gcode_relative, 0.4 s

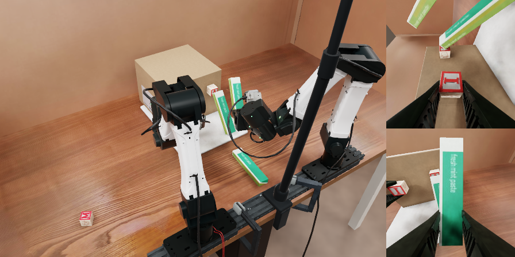R 288 -87 120, 94 -17 -28, -21 -97 -12, 33. L 399 47 130, 49 -86 -13, -3 14 -99, 31. Camera -428 527 844, 65 -39 -65, -52 -86 -1

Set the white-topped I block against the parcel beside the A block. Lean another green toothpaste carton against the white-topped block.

T1 G91 G1 X-2.2 Y26.0 Z-6.1 A-2.2 B-1.1 C5.0 S0.0
T2 G91 G1 X8.1 Y-12.5 Z4.8 A-3.1 B-2.1 C-1.8 S0.0
